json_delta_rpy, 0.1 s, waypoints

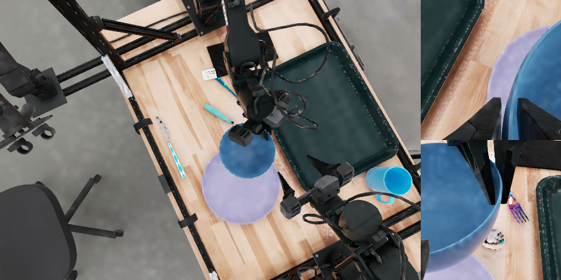R -40 -108 238, -7 85 -53, 100 6 -4, 80. L -51 -7 180, 12 -71 -69, -93 -33 17, 8. Camera -225 -14 832, 5 10 -99, 90 -44 0

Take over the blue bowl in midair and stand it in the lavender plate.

{"right": {"position": {"x": -51.7, "y": 10.2, "z": 13.5}, "rotation": {"roll": -5.0, "pitch": -5.4, "yaw": 7.1}}, "left": {"position": {"x": 0.1, "y": 0.0, "z": 0.2}, "rotation": {"roll": 0.0, "pitch": 0.1, "yaw": 0.3}, "grip": 0.00}}
